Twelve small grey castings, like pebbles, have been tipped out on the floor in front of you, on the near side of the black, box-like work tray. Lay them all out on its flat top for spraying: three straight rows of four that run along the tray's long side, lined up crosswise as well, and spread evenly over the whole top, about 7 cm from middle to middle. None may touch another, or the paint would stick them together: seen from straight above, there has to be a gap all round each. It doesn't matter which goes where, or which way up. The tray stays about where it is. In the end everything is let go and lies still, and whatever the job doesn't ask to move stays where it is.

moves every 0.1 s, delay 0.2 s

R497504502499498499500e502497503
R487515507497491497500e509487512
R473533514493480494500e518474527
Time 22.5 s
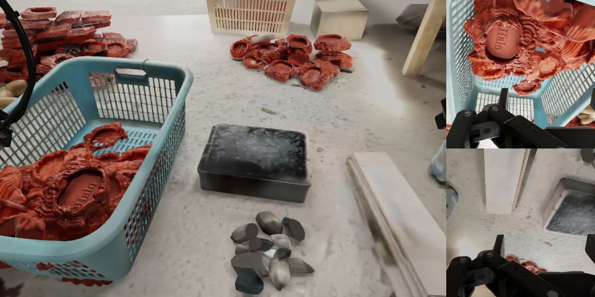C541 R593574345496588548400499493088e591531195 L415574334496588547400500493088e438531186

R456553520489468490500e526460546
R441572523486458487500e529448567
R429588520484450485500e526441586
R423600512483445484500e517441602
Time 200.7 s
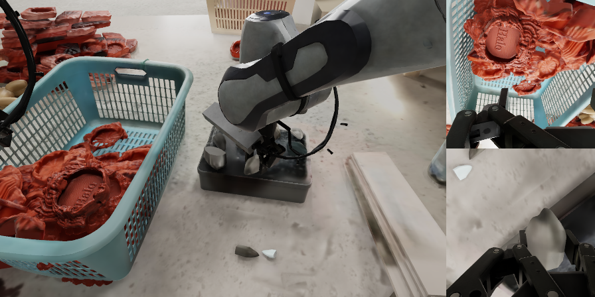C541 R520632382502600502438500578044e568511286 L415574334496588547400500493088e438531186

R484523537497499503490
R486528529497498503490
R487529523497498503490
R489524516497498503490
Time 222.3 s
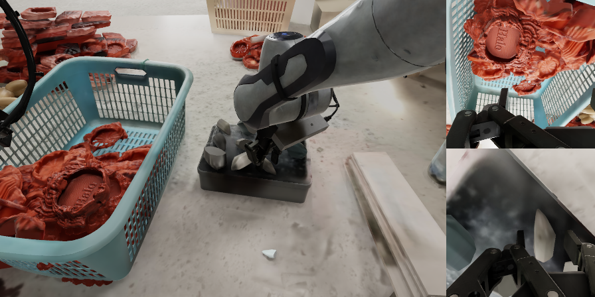C541 R530647396500600501416501445048e566520301 L415574334496588547400500493088e438531186

hold
R500492498
R499484498
R499471498
R500461497
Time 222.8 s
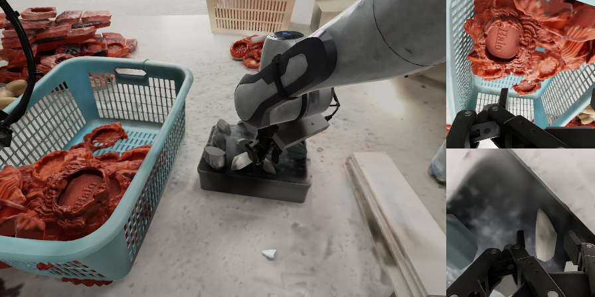C541 R531647397500600501416501445048e566520300 L415574334496588547400500493088e438531186

R499459492
R499461487
R498476473
R497491460
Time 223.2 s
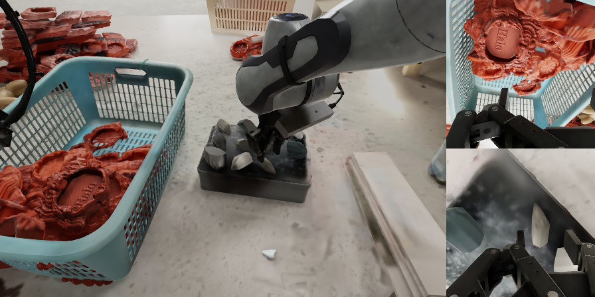C541 R531637396500600501417501445048e568516296 L415574334496588547400500493088e438531186

R497502457
R496508452
R495509452
R495510450501503500500
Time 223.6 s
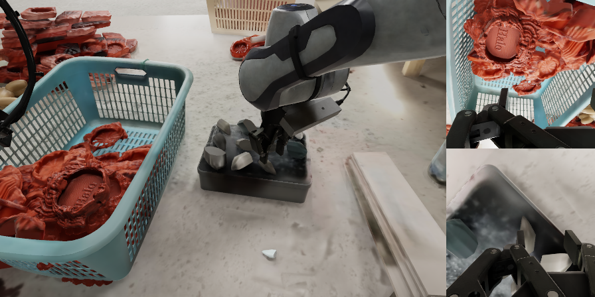C541 R531633387500600499418500443048e571512289 L415574334496588547400500493088e438531186

R496506462501503500500
R496506461501503500500
R496506460502503501500
R495508456502503501500
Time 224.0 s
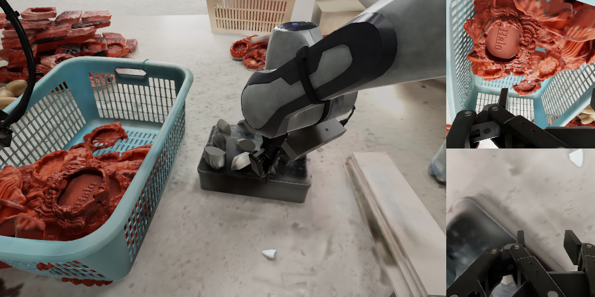C541 R531636374501600498418500443048e573509283 L415574334496588547400500493088e438531186

R495506464502503501500
R496508463502498500500
R496510462502493500500
R495513461502491501500
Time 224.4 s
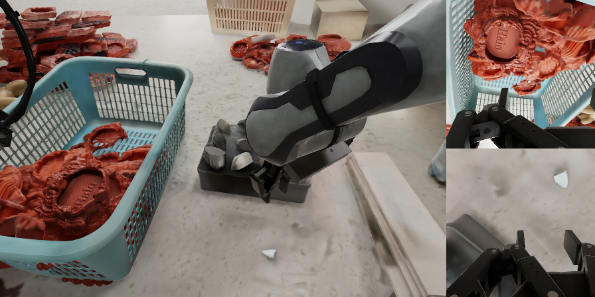C541 R531639363501600498418500443048e575507277 L415574334496588547400500493088e438531186

R495510470502492501500
R496511476502491501500
R497511482501491501500
R497512485501490501500
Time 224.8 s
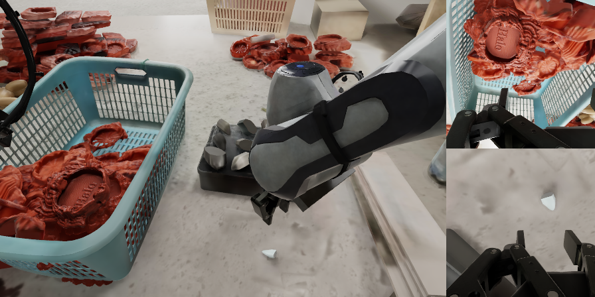C541 R530643352501600499423500436048e577506273 L415574334496588547400500493088e438531186

R496511488501491501500
R496509491501493502500
R495508494501493502500
R495508496501493502500
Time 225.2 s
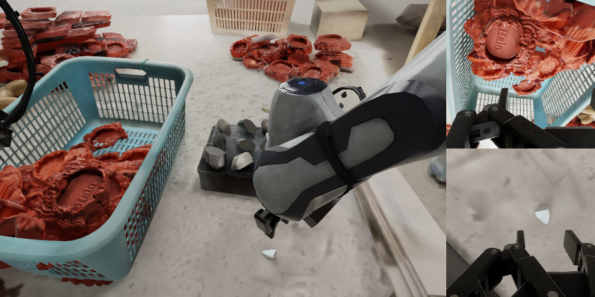C541 R531647347501600499429500429048e577506272 L415574334496588547400500493088e438531186

R494508497501493501500
R493509497501493501500
R493510498501493501500
R493510499501494501500
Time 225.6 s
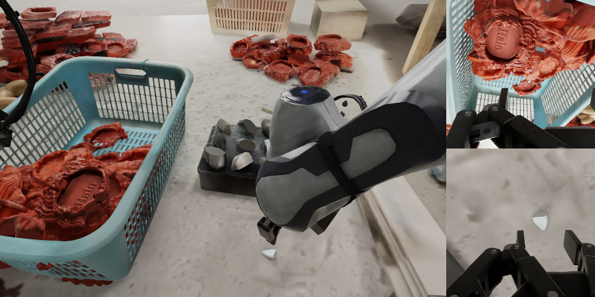C541 R531649345501600499435500424048e577506272 L415574334496588547400500493088e438531186

R494509501501496501500
R494507502
R494506503
R494505504
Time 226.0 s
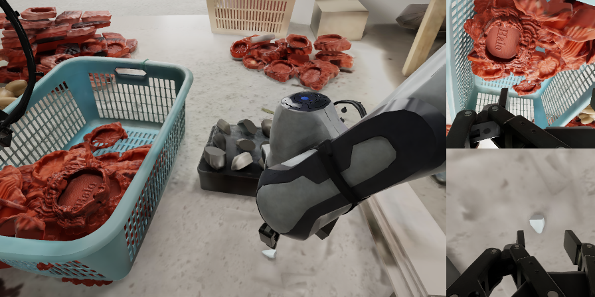C541 R531650344501600500440500420048e576506272 L415574334496588547400500493088e438531186

R494505504
R494505504
R495504503
R496503503
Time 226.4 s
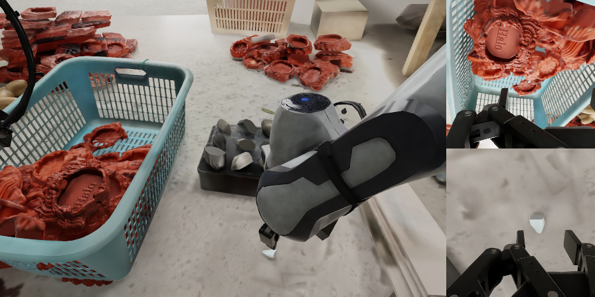C541 R531651344501600500441501420048e576506272 L415574334496588547400500493088e438531186

R497501503
R498500503
R498499503
R499499502
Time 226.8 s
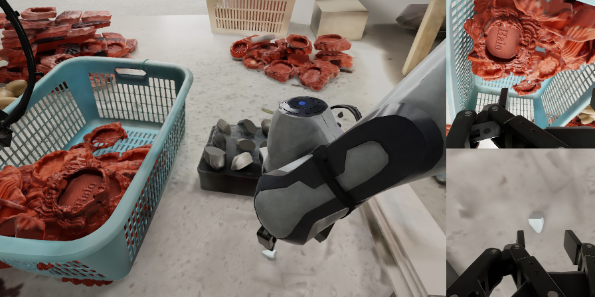C541 R530652344500600501441501419048e575506274 L415574334496588547400500493088e438531186

hold
hold
hold
hold
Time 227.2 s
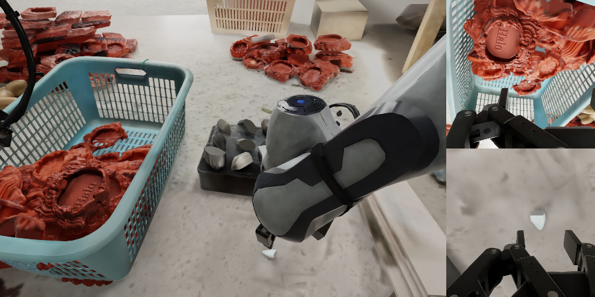C541 R529652345500600501441501419048e575506274 L415574334496588547400500493088e438531186

R500500498
R500500498
R500500498
R500500498
hold
R500508498
R500517498
